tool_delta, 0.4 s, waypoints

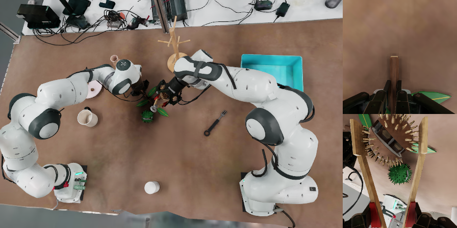R -207 1072 389, -70 60 -38, 67 38 -64, 67. L -351 1228 506, 1 100 0, 77 -1 64, 14. Camera 1247, -13 95 28, 99 14 0

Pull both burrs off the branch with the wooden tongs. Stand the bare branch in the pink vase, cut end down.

R493538527462528511460 L498499501501500500486
